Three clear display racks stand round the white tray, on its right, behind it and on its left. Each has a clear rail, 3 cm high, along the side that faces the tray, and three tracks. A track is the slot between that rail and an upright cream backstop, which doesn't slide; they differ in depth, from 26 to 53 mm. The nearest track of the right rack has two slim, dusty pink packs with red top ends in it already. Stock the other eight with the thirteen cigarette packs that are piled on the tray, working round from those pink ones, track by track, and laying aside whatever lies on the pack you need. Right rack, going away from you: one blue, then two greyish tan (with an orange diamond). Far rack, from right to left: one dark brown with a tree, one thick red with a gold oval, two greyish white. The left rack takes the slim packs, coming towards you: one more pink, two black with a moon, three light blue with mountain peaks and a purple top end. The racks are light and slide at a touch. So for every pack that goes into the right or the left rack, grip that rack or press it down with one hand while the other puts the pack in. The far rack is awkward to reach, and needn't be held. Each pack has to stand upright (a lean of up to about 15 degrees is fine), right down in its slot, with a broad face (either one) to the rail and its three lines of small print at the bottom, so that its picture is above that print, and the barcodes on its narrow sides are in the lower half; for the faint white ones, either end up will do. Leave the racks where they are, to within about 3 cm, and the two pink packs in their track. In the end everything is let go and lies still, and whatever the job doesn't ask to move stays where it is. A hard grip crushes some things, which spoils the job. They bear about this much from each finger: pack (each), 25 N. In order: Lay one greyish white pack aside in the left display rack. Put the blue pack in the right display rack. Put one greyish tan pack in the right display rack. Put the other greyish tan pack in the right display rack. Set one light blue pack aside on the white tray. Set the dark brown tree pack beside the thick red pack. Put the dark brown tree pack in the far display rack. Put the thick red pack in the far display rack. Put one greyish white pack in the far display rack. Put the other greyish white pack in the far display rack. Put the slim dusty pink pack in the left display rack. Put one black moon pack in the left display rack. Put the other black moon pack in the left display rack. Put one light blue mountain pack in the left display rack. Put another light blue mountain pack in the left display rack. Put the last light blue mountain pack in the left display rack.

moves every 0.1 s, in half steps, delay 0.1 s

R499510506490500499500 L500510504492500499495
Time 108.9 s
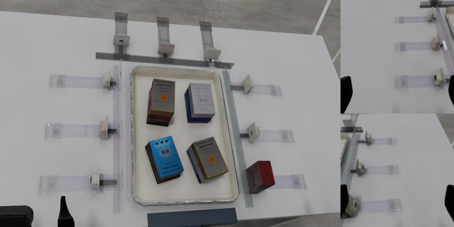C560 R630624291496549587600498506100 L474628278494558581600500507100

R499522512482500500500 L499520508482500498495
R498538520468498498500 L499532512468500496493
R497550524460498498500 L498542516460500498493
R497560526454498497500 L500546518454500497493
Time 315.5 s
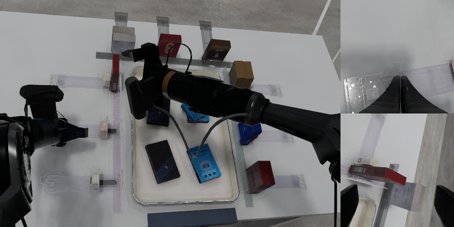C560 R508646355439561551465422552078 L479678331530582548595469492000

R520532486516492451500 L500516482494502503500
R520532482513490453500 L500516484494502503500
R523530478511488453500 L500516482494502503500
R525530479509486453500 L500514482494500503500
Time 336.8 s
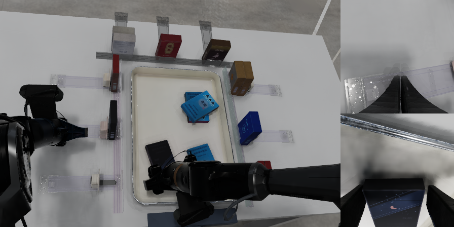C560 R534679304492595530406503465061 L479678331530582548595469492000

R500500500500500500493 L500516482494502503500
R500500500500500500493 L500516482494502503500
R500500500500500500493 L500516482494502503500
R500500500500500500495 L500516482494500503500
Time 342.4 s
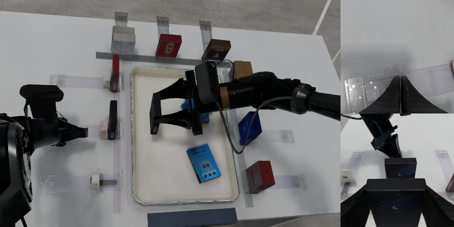C560 R524647334408537489488500599050 L479678331530582549595470492000

L500514482492500501500
L500516480494502503500
L500516480494502503500
R484500498499498506500 L500516482494502503500
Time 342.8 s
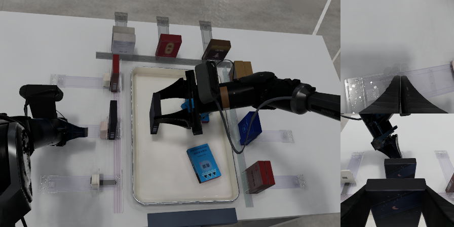C560 R524647334408537489488500599050 L479678331530582548595469492000

R468502496499498512500 L500516482494502503500
R450504496500498520500 L500514482494502503500
R439508491502498522500 L500516482492502503500
R442508494502498522500 L500516482492500501500
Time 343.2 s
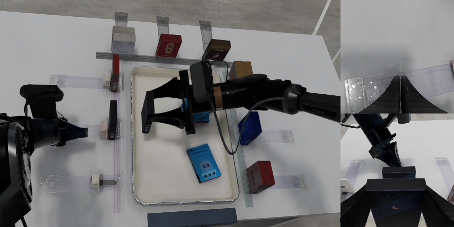C560 R519647334405530489489501599050 L479678331530582548595470492000

R448506494502500520500 L500514482494500501500
R458510495502500514500 L500516480492502503500
R464514496503500508500 L500516482494502503500
R470514495 L500514482494500501500
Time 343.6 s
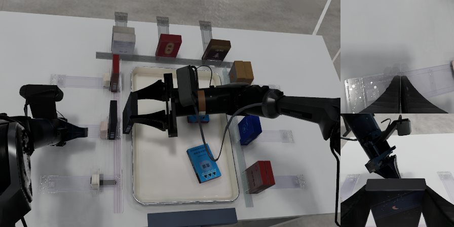C560 R511649333403520489489500599050 L479678331530582548595469492000

R474512495 L500516482494502503500
R482512496 L500516482494502503500
R490514499 L500516482494502503500
R494520499503500494500 L500516482492502503500
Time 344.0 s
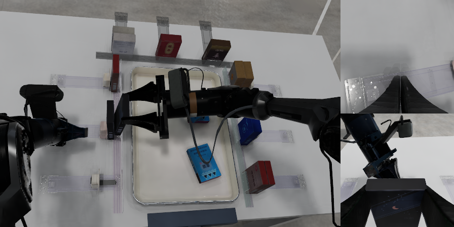C560 R507650333402518489489500599050 L479678331530582548595470492000

R496524500503500492500 L500514482492500501500
R494528499503500488500 L500514482494500501500
R494532497504500486500 L500516480492500503500
R494528497503498488500 L500516482494502503500
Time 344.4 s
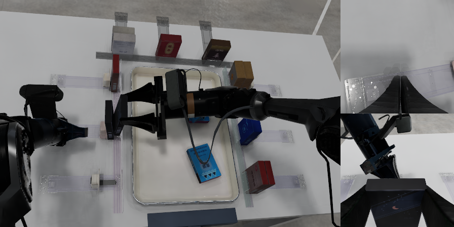C560 R506652333403521490490500599050 L479678331530582548595469492000

R496528496501498488500 L500516482494502503500
R498528496501498488500 L500514482494502503500
R498526496501498488500 L500516482494502503500
R498526496503498490500 L500516482494500503500
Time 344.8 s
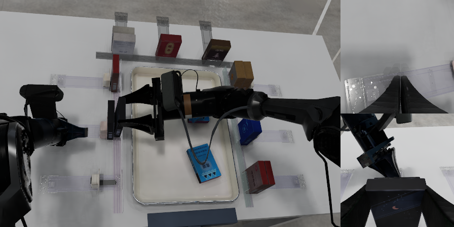C560 R506655333404525490490500599050 L479678331530582548595470492000

R500528496503498490500 L500514482494502503500
R500522496503498492500 L500516482492500503500
R500518496503498494500 L498516482492500501500
R500512496 L498514482494500501500
